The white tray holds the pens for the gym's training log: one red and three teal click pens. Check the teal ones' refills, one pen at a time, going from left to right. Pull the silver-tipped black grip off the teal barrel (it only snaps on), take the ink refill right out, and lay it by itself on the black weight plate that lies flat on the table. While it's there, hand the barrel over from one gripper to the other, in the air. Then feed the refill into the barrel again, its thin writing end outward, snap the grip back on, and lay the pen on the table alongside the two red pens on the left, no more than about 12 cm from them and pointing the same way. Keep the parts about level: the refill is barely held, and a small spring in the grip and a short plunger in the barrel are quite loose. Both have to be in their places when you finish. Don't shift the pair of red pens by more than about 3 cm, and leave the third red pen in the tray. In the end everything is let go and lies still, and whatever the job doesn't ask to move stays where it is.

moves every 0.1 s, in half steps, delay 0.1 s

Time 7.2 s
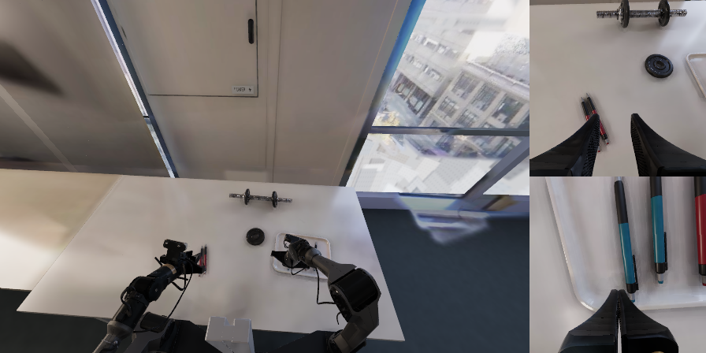C545 R528729341490598515595514472000 L437689332524567570596493474030

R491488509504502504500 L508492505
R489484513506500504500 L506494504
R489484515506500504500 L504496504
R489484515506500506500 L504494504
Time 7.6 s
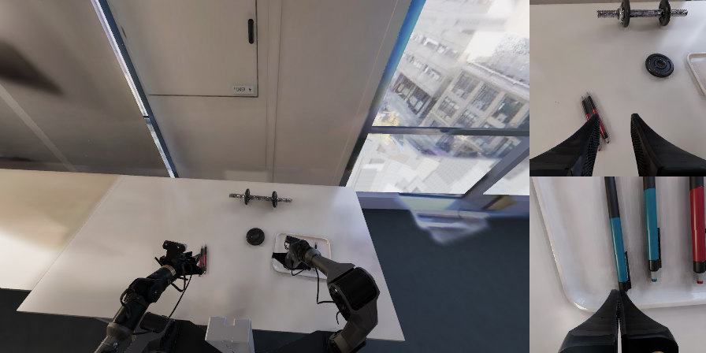C545 R528730340490599514595513472000 L438688333525567570596493473030

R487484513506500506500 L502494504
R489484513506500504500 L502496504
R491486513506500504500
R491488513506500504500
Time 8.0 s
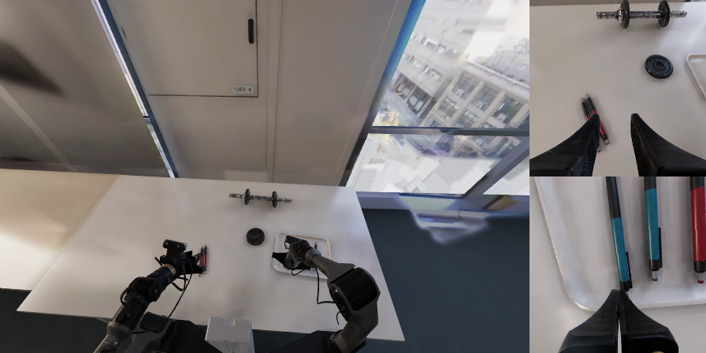C545 R528729340490598514595514472000 L438688333525567570596493473030

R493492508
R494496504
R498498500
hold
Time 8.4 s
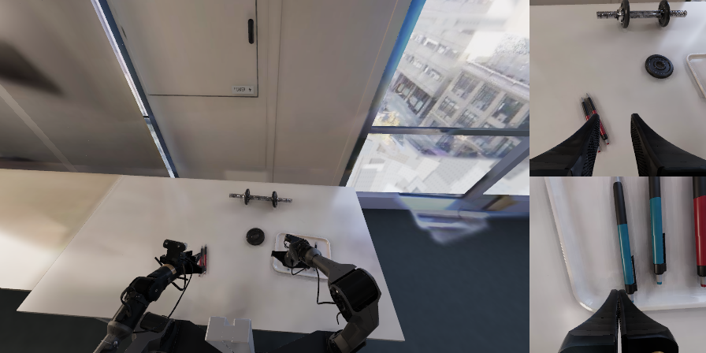C545 R527728341488598517595516472000 L438688333525567570596493473030

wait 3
R502488508499496490530
R507474518501490482530
R513466523500486474520
R521468523500484468500
R519482511498490476500
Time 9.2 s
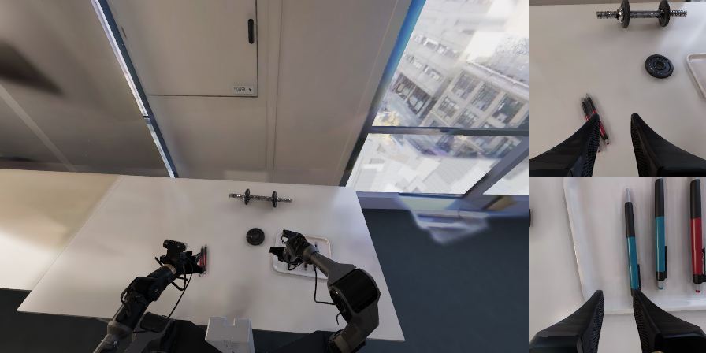C545 R527722346496598519597508479029 L438688333525567570596493473030

R516498501495494484500
R514508495493498490500
R512512495494500492500
R510510497496500494500
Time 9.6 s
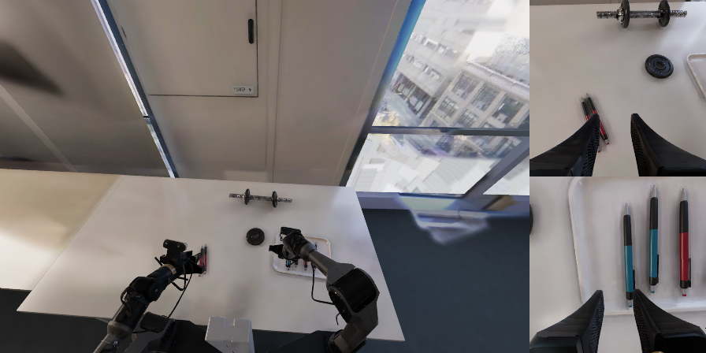C545 R527720346500598519598504480029 L438688333525567570596493473030

R510510497496498494500
R508508498
R506504498
R504502500
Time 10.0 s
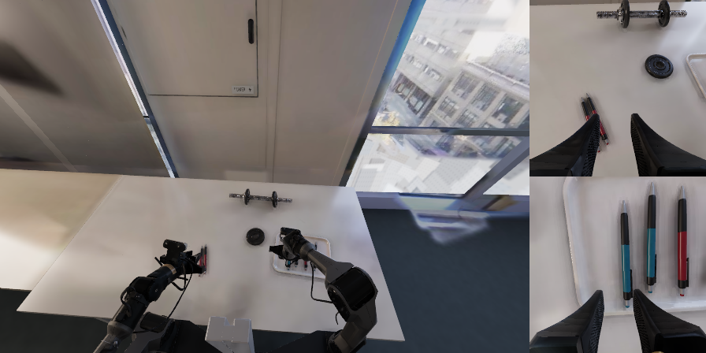C545 R528721346501598517598502481029 L438688333525567570596493473030

hold
hold
R508524498
R514550495498500496500
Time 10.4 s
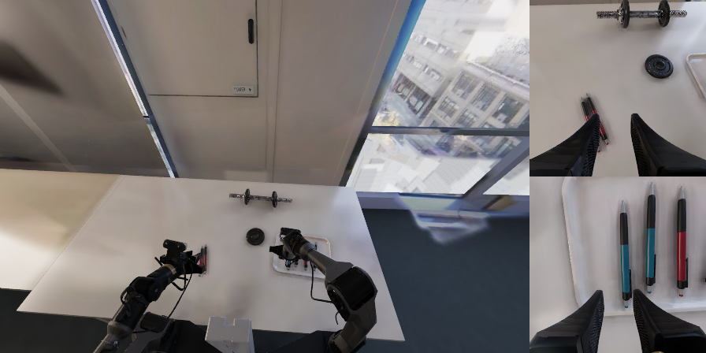C545 R528722346502599517598502481029 L438688333525567570596493473030

R516568493
R514574493496500496500
R510556495
R506536498
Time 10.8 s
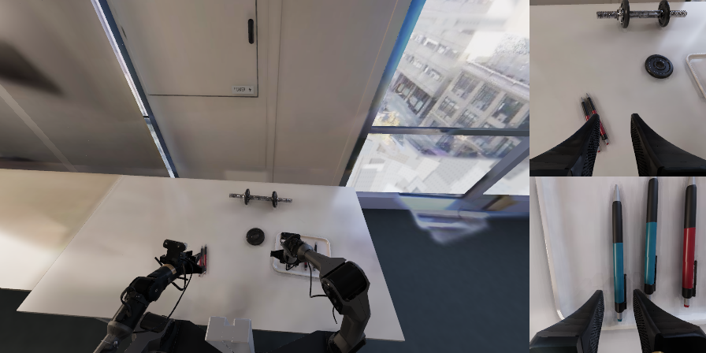C545 R531732345505599514598498483029 L438688333525567570596493473030

R502520500
R502514500
R502512498500502502483
R504508496500502500483
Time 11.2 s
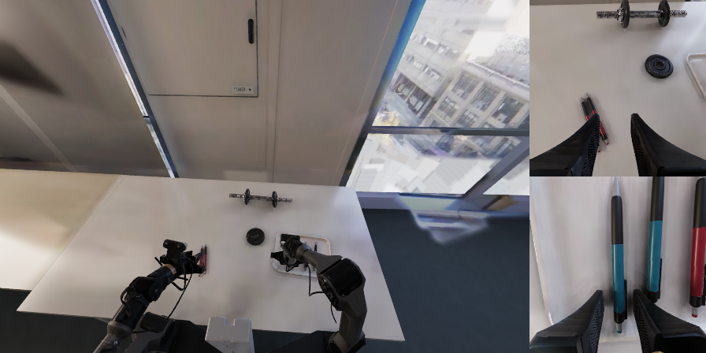C545 R531734345504599515599498483021 L438688333525567570596493473030

R504506496500502500491
R504506496
R504506494
R502506494
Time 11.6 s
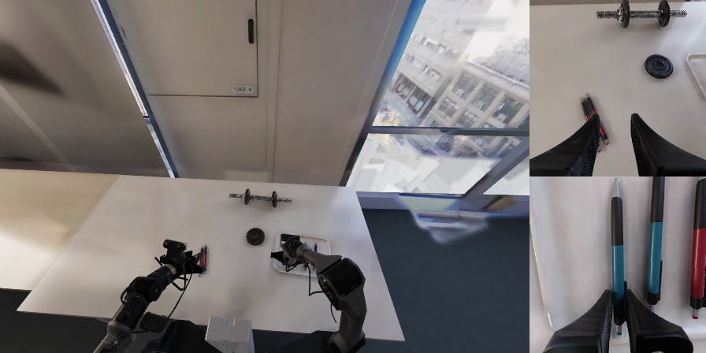C545 R531734346504599515599498483013 L438688333525567570596493473030

R502506496500502500488
R502506496500502500488
R504504494498500500492
R502504494498500500492
